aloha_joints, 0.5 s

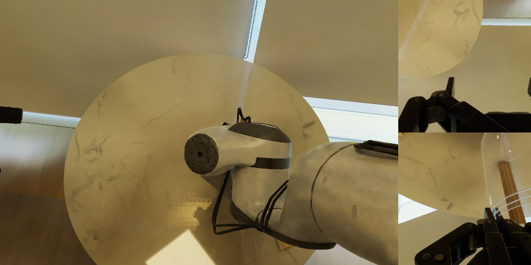R joints 16 1 14 -145 -67 145 119, 475 -129 156, 51 -31 -80, 54 84 2, 5. L joints 2 -63 8 -161 4 126 5, 349 366 399, 46 0 -89, 0 100 0, 88. Camera 70 -48 969, 45 6 -89, 13 -99 0
[0.026, -1.091, 0.145, -2.803, 0.066, 2.202, 0.079, 1.00, 0.271, 0.017, 0.239, -2.524, -1.176, 2.525, 2.071, 0.06]

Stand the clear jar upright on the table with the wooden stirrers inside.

[0.026, -1.091, 0.145, -2.803, 0.066, 2.202, 0.079, 1.00, 0.256, 0.035, 0.255, -2.527, -1.222, 2.551, 2.081, 0.00]
